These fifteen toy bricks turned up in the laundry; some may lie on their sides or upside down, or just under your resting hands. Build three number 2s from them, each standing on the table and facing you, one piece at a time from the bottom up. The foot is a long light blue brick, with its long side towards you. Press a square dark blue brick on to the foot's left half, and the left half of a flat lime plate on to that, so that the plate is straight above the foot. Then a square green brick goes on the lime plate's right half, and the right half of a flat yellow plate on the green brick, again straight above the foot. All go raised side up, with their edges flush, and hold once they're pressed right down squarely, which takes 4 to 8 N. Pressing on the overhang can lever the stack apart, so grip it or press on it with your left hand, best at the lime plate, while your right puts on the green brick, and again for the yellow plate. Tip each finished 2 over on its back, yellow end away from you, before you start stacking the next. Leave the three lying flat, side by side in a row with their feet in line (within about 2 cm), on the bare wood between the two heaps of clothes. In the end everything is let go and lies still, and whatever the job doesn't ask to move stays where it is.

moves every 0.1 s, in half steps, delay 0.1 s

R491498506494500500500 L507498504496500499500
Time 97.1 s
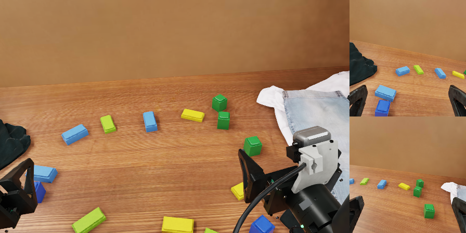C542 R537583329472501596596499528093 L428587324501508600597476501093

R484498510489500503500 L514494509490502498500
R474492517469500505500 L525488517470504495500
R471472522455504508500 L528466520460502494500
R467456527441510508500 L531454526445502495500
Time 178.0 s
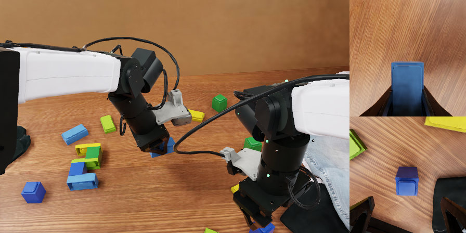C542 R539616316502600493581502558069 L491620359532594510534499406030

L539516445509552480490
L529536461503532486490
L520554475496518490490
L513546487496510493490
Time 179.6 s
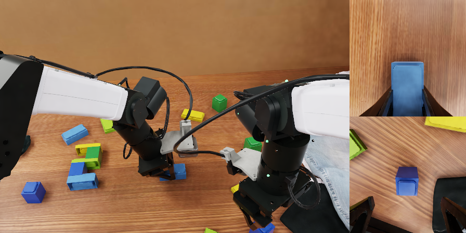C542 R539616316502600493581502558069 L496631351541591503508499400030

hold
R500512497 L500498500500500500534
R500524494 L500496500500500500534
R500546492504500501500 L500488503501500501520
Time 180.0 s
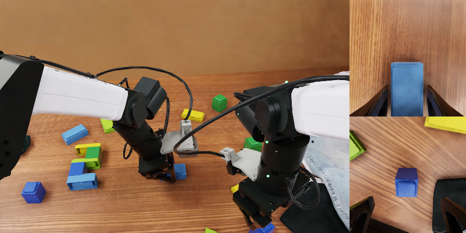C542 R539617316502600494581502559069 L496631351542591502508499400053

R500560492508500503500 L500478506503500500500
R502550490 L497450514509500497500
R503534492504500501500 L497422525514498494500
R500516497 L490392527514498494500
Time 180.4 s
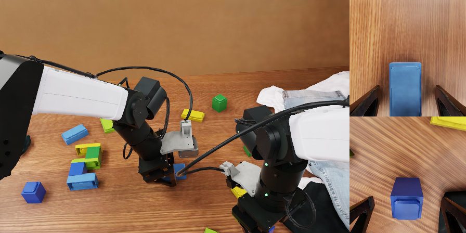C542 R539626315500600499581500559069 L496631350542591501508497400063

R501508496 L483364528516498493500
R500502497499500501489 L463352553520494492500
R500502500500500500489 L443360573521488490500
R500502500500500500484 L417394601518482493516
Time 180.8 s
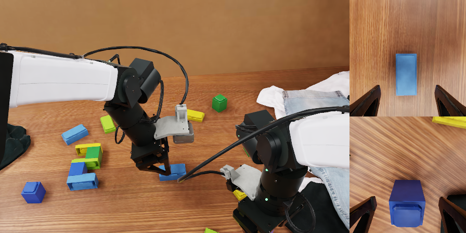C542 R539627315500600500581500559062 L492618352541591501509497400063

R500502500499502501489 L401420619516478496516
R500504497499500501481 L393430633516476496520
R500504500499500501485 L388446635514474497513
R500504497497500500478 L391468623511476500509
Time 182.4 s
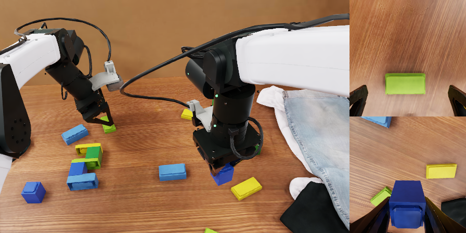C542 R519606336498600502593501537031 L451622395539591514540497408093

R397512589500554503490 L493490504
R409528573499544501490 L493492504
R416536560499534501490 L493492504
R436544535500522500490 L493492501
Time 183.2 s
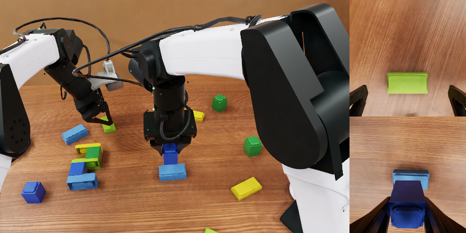C542 R495615353496600504600504508031 L451622396539591515541497409093

R496526493496502496490 L499492499
R497522494 L499490501
R499520496 L500492500
R499518496 L499492501
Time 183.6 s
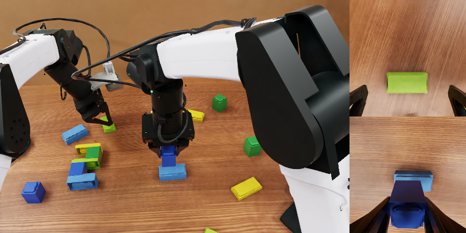C542 R495616352496600504600504507031 L451622396539591514541497409093

R499518496 L499492501
R500514497 L499490501
R501510499 L499490501
R500504500 L499492501
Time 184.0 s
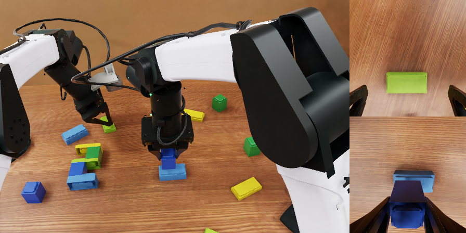C542 R495618352497600502600503507031 L451622396539591514541497409093

L499494501
hold
hold
hold
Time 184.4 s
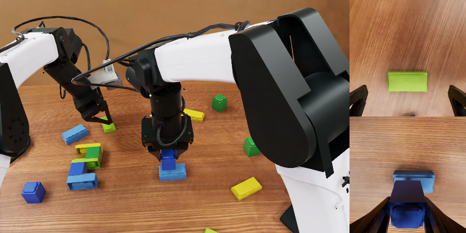C542 R494618352497600502600502507031 L451621396538591515541498409093

hold
R497502500
R494506500
R492510500
R493510499
R496508499
R496504499
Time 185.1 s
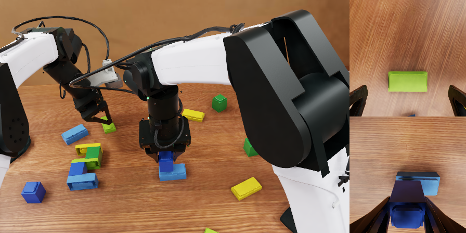C542 R493620352497600502600503507031 L450621396538591515541498409093

hold
hold
hold
hold
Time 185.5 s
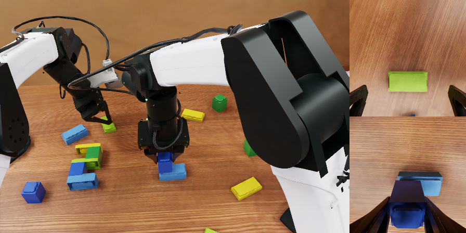C542 R492620351497600502600503507031 L450621396538591515541498409093

hold
R503504500499498499490
R503508500
R503510500
R503508500497498497490
R504510499
R504510499
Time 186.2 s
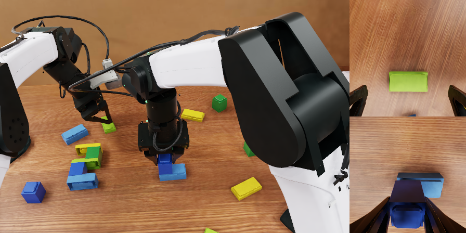C542 R493622351498600501600502507031 L450620396538591515541498409093

R504508499497498497490
R503512497
R504516496496498496490
R504522496493498496490
R504522496493498496490
R504520496493498496490
R504522496496498496490
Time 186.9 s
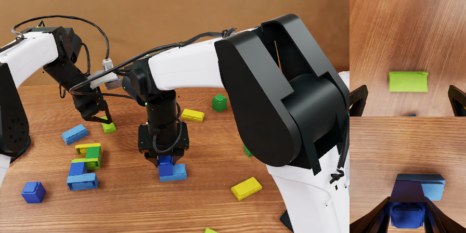C542 R493623351499600500600501507031 L450620396538591515541498409093

R504530496496498496490
R506530494494498497490
R506528494493498496490
R506528494493498496490
R506528494496498496490
R506528494496498496490
R506530494493498496490
R506528494493498496490
R506528494494498497490
R504528496496498496490
R506528494493498496490
R506528494493498496490
R504528496496498496490
R504528496496498496490
R503512497497498497514 L499498501504500499500
R500496500500500500509 L499492501507502499500
R500496500500500500515 L499520499506502497500
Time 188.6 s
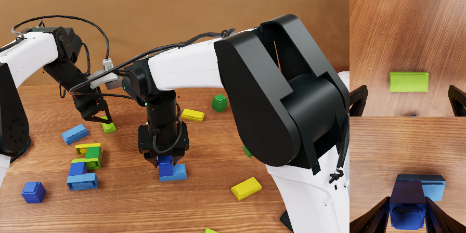C542 R493624351499600500600501507037 L450621396538591516541499409093

R499490501501498501509 L499538496506502497500
R493446510510500507530 L501536493
R487404518520500514525 L503528489
R484390521524502519512 L504510493
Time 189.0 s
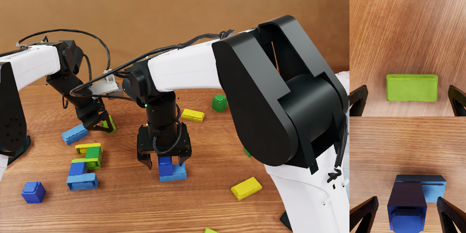C542 R493624351499600500600501507067 L450629397538591518540501408093

R484382524527502519500 L504504493
R487394518521500516500 L504500493501500496491
R490410513514500511500 L504496493501500496491
R500404525508498506500 L503496494501500499487
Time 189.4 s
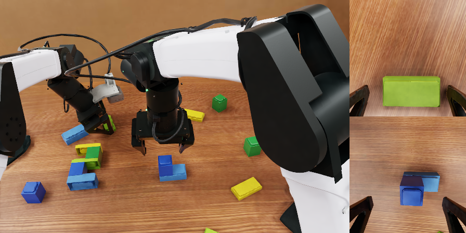C542 R492613352494600507600506507072 L450631397539590518540501408087

R508390543507498504500 L503498494501500499492
R510380585517490506500 L501506493499500499485
R520392615521480507500 L502514490496500499489
R540422632524470504500 L502514490497500500480
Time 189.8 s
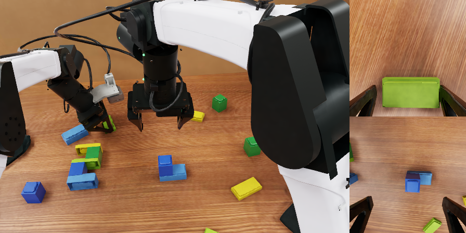C542 R492597359492599510599507509072 L450631397539590518540501408069

R554438638527460505500 L502514490497500500485
R568458635530454505500 L501470496500500500490
R575468634531450503500 L501424501506500500491
R588482624531448503500 L516388496507496501491
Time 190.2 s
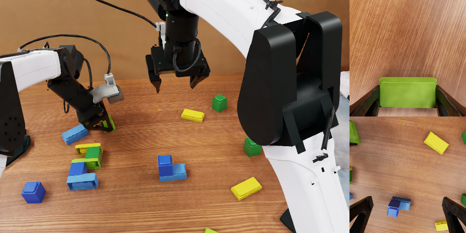C542 R501590382489597521597506523072 L450631396540590517540500408061

R594494616530446505500 L530356496508494503490
R597524596524446502500 L544352476501476507490
R591548584520446500500 L561368457493460513490
R583574564514452500500 L576400437489442514490
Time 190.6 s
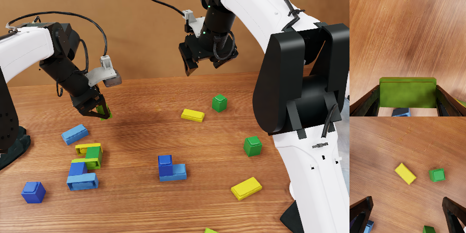C542 R518592402483593533591502542072 L452613392536592518545500411061

R579598552507460501500 L577432430487426515490
R555606533500470503500 L569460424489414514490
R531600520497480503500 L562472426493408513490
R506570509499484504500 L557446421504404501490
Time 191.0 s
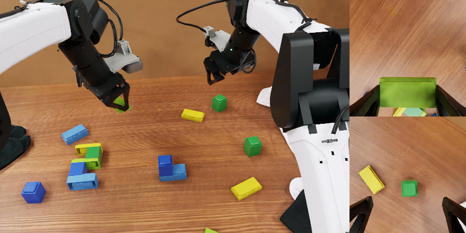C542 R531608412479591535584498555072 L466601380523595522570499428061

R496546504499490504500 L556414423520402495490
R494518500501492504500 L559444423521402490490
R497506500501494504500 L562488426517402489490
R497500497499494504500 L554552427506408492490
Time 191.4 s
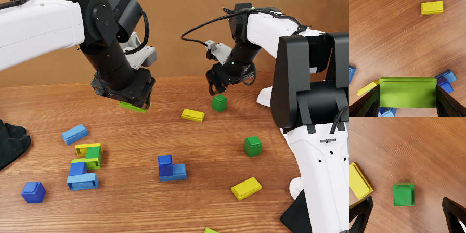C542 R532616413478592534582498557073 L479591367514591538593501462061

R497492500501494504500 L546588433500414494490
R497492500501496504500 L540580441503432497490
R497492500501496504500 L543564450507446499490
R497492500501496504500 L536564465506462500490
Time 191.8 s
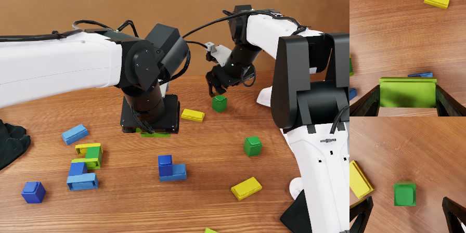C542 R532617413477592533581499558073 L490601356504591541600497496061

R497492500 L529574478504474501490
R499492501 L513574487501484507490
R500494500 L503566486498490510490
R501494501 L500546489498492510490
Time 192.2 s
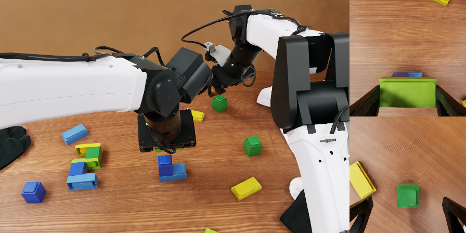C542 R531617413475591533580500560073 L496608353502590544600494506061

R501494501 L499534490500494508490
R501494501 L499528493500496508490
R501494501 L499528493500498508490
R501494501 L499528493500498508490
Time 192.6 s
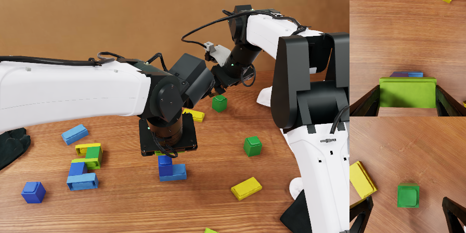C542 R531617413475591533580500560073 L496609353501590544599494508061

R501494501 L497528491500498508490
R501494501 L497526491499498507490
R500494503 L497516494
R500494503 L500506500
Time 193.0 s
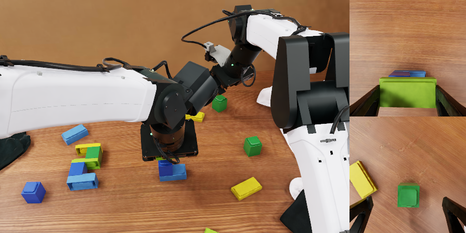C542 R531617412475591532580501560073 L496612352498590544600497509061

R500494503 L500500500
R500496503
R500496503
R500496503
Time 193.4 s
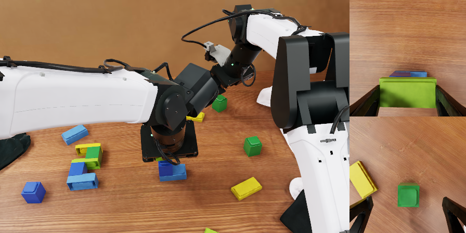C542 R531616412475591533580500560073 L496613352498590544600498510061

hold
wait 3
L501504499499502501490
L503506497
L504508496499504501490
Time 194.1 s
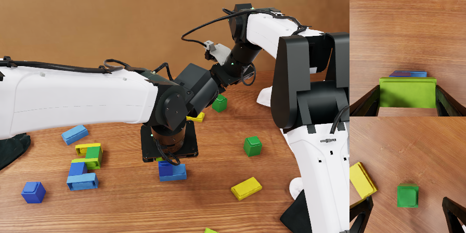C542 R531616413475591533580500560073 L496613352498590544600498509061

L506510497497506503490
L504508496497506503490
L504506499
L504502499
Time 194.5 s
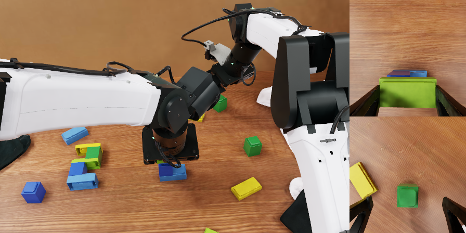C542 R531616413475591533580500560073 L496614351497590543600499509061

hold
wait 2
L506502500
L506504500
L506504500
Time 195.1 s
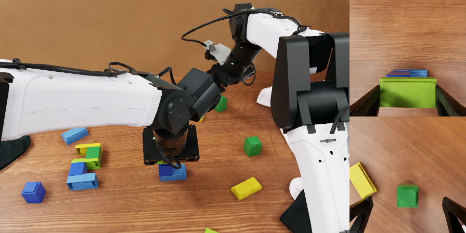C542 R531616413475591533580500560073 L496615351497590543600500507061

L506502500
L503506500500502500490
L503508500499502501490
L500514497
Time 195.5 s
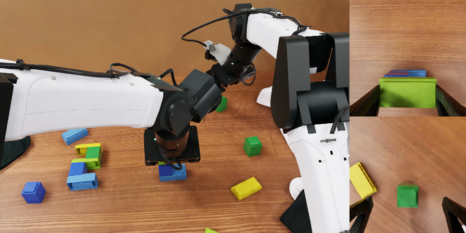C542 R531616413475591533580500560073 L497616351497590543600500507061

L500516497497500503490
L499516496496500504490
L499522496496500504490
L499520496494500503490
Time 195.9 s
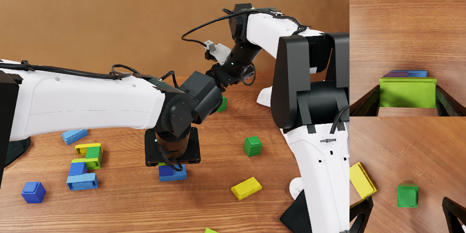C542 R531616413475591533580500560073 L497616351496590543600501506061

L499520496494500503490
L499526496494500503490
L499532496494500503490
L499532496493500501490
L497532494493500501490
